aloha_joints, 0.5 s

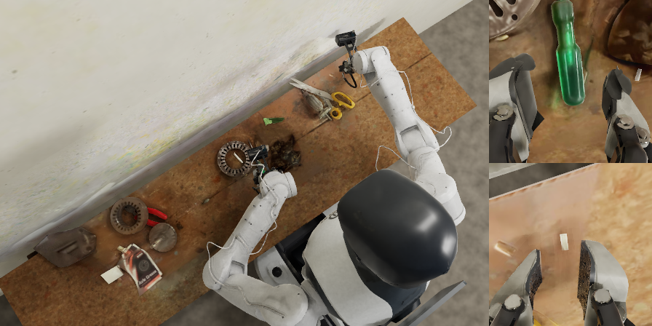R joints -51 -54 83 -68 -58 14 79, 515 -477 40, 31 -11 -94, -34 -94 -1, 28. L joints 46 -67 -24 -109 59 51 -85, 359 35 55, 33 -10 -94, -29 -96 0, 48. Camera 251 209 1456, 13 -10 -99, -58 -81 0
[0.808, -1.177, -0.427, -1.897, 1.038, 0.892, -1.491, 0.40, -0.890, -0.943, 1.441, -1.191, -1.014, 0.242, 1.384, 0.23]

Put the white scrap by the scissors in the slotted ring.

[0.808, -1.177, -0.426, -1.898, 1.039, 0.892, -1.491, 0.41, -0.885, -0.914, 1.375, -1.157, -0.958, 0.260, 1.333, 0.16]
